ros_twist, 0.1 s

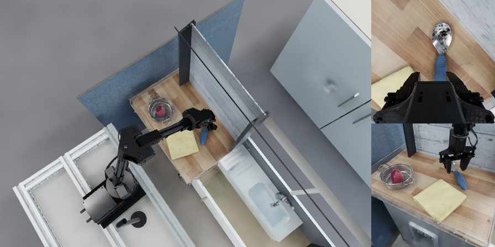R 350 -23 48, 0 1 -100, 62 -78 -1, 37. Camera 125 -196 1110, 17 21 -96, 77 -64 0

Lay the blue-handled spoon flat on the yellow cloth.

twist: {linear: {x: 0.009, y: -0.011, z: -0.015}, angular: {x: 0.01, y: -0.01, z: -0.02}}
gripper: {position: 0.037}
